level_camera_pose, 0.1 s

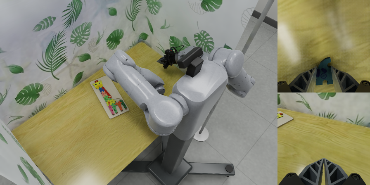R 127 1127 1005, -73 58 36, 44 -1 90, 0. L 80 1230 698, 0 100 0, -91 0 -40, 23. Camera 1245, 0 83 56, 100 0 0
R532782501427558536544499590000 L520807424500600500409500460023

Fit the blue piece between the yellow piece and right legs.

L520806424500600500408500460012
